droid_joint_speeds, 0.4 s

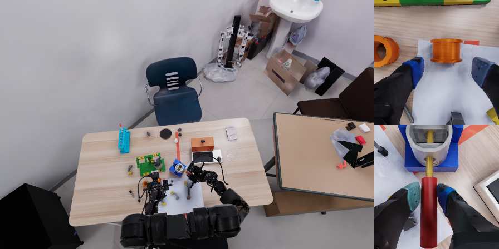R joints 15 29 -43 74 21 25 -22, 300 -54 62, 41 57 -72, 81 -58 0, 18. L joints 6 -10 19 83 -14 23 42, 271 132 25, 51 4 -86, 8 -100 0, 53. Camera -42 -37 1251, 50 -3 -87, -11 -99 -2

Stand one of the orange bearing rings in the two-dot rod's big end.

[0.01, 0.00, -0.01, -0.02, 0.01, 0.02, 0.01, 1.00, 0.00, 0.00, 0.00, 0.00, 0.00, 0.00, 0.00, 0.86]
